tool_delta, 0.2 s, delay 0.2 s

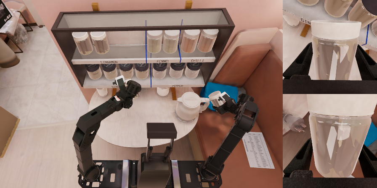R 487 953 565, -22 67 70, 84 -24 49, 79. L -100 761 557, -8 56 82, 94 -24 25, 79. Camera 1320, -2 82 57, 100 3 0

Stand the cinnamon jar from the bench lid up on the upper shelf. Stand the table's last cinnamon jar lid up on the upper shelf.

R583507432493525507459 L556529462480528511460
